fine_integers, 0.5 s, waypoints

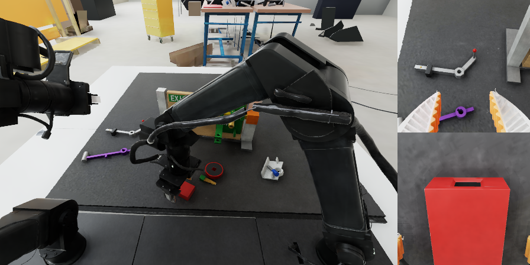R 175 55 21, -3 0 -100, 88 -47 -3, 83. L 261 278 265, 85 -2 -52, -3 -100 -1, 32. Camera -123 -2 487, 76 2 -65, 2 -100 0
17466,5515,2147,-26817,-16028,347,8344,26136,27832,26537,27342,-436,15300,3241

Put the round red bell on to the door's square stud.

20805,4102,7215,-29141,-10806,-1704,8374,26135,27823,26535,27342,-436,15300,3330
